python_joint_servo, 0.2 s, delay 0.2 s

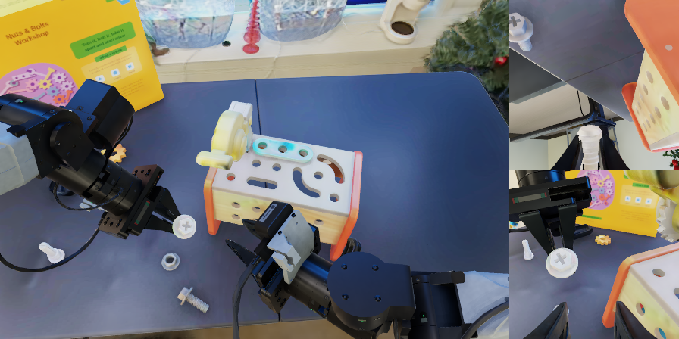R joints 76 100 55 31 30 4, 198 60 197, 69 70 -21, 72 -69 6, 32. L joints -28 97 78 -63 38 -89, 243 155 156, -20 -60 -78, 87 -47 13, 12. Camera 15 71 631, 55 -8 -83, -12 -99 1
right.servo_j([1.335, 1.751, 0.954, 0.547, 0.525, 0.063])
right.gripper.move(0.032)
left.servo_j([-0.483, 1.694, 1.353, -1.107, 0.669, -1.549])
left.gripper.move(0.012)

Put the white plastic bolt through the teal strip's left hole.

right.servo_j([1.414, 1.848, 1.074, 0.565, 0.724, 0.162])
left.servo_j([-0.482, 1.661, 1.364, -1.103, 0.735, -1.581])
left.gripper.move(0.001)
